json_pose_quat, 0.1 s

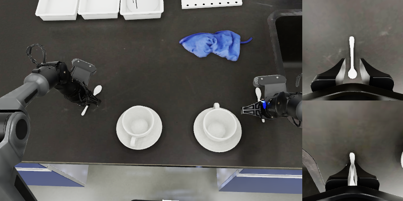R 383 -284 15, 32 3 -95, -8 100 0, 6. L 393 300 46, 14 -6 -99, 40 91 0, 28. Camera 13 -7 853, 43 9 -90, 6 -100 -7
{"right": {"position": [0.383, -0.284, 0.015], "rotation": [0.164, -0.037, 0.986, 0.007], "gripper": 0.006}, "left": {"position": [0.393, 0.300, 0.046], "rotation": [0.073, 0.206, 0.976, -0.015], "gripper": 0.028}}

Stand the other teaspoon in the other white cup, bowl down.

{"right": {"rotation": [0.164, -0.036, 0.986, 0.008], "gripper": 0.000}, "left": {"position": [0.394, 0.300, 0.037]}}
